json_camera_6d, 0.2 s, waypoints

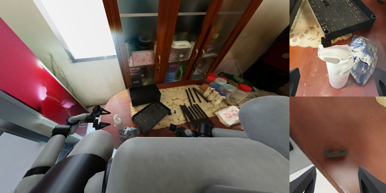R 228 302 598, -32 54 78, 46 -63 63, 50. L -253 155 572, 83 17 53, 29 68 -67, 89. Base. Camera 691, 0 -70 -72
{"right": {"position": [0.228, 0.302, 0.598], "rotation": [-0.832, -0.553, 0.047, 0.455, -0.632, 0.628], "gripper": 0.050}, "left": {"position": [-0.253, 0.155, 0.572], "rotation": [0.475, -0.712, -0.518, 0.293, 0.683, -0.669], "gripper": 0.089}, "base": [0.000, 0.000, 0.000]}

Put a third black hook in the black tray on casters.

{"right": {"position": [0.229, 0.303, 0.597], "rotation": [-0.832, -0.552, 0.049, 0.456, -0.632, 0.626], "gripper": 0.050}, "left": {"position": [-0.253, 0.155, 0.573], "rotation": [0.476, -0.711, -0.518, 0.292, 0.683, -0.669], "gripper": 0.089}, "base": [0.000, 0.000, -0.001]}
